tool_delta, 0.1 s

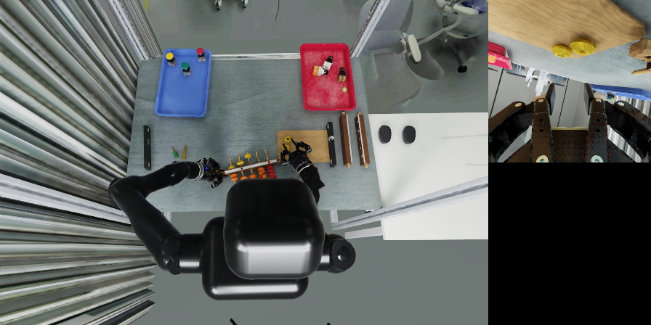R 179 1170 447, -29 47 83, -88 22 -43, 40. L -109 1232 327, 60 79 14, -23 0 97, 21. Camera 1247, -1 96 30, 100 2 0

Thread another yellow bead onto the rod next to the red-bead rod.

R503513497493499518499 L500500500500500500479
